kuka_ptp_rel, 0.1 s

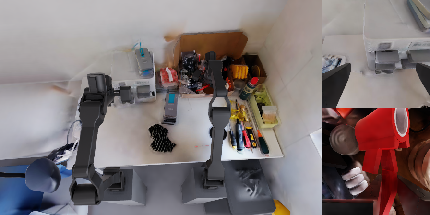R joints -4 140 127 -61 7 25, 540 -281 48, 27 -15 -95, -51 -86 -1, 15. L joints -1 70 74 -44 1 -1, 353 214 277, 77 -2 -64, -1 -100 2, 85. Camera -120 -2 940, 50 0 -87, -2 -100 -2

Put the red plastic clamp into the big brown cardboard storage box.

R: PTP_REL {A1 -0.03, A2 -0.05, A3 -0.18, A4 0.07, A5 -0.14, A6 0.02}
R: GRIP(30.7)
L: GRIP(85.6)
